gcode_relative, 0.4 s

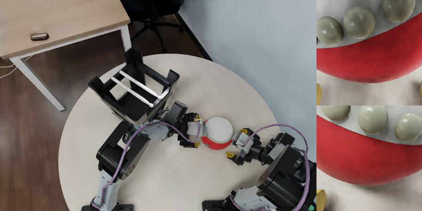R 254 -301 34, 59 50 -63, 78 -57 26, 94. L 314 -149 34, 5 -76 -64, -96 15 -26, 94. Camera -34 17 889, 50 0 -87, -4 -100 -2

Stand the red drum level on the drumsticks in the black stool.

T1 G91 G1 X0.0 Y0.0 Z0.0 A0.0 B0.0 C0.0 S94.3
T2 G91 G1 X-0.2 Y-0.1 Z0.4 A-0.2 B0.0 C-0.1 S94.4
